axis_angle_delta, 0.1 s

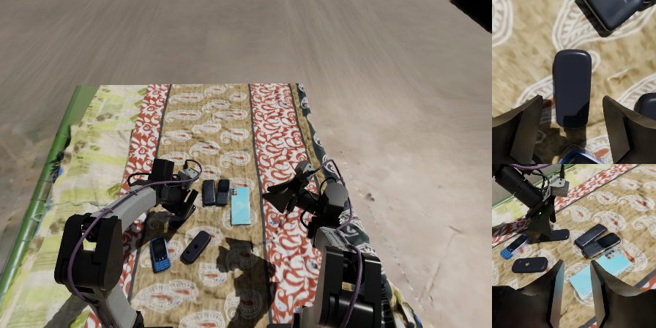R 356 -148 212, 51 86 1, 84 -49 -22, 29. L 395 151 55, 40 -27 -87, -56 -83 0, 67. Camera -59 -61 881, 62 -2 -79, -2 -100 1

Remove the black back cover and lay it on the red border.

right position: 0.0 0.0 0.0; gripper: 2.9
left position: 0.5 -0.2 -1.9; rotation: 0.33 -0.23 -0.91 1.6; gripper: 6.8
